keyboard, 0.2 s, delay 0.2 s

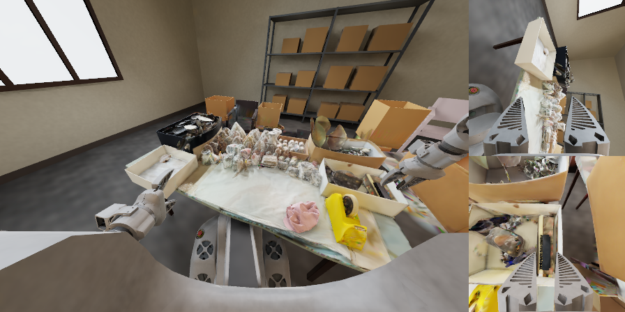R 716 462 409, 10 97 23, 91 0 -41, 48. L -242 388 342, -1 39 92, 2 -92 39, 119. Base. Camera 587, 0 58 81, 100 1 0

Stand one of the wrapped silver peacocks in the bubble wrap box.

R> a1 r9 s4 z2 L> x1
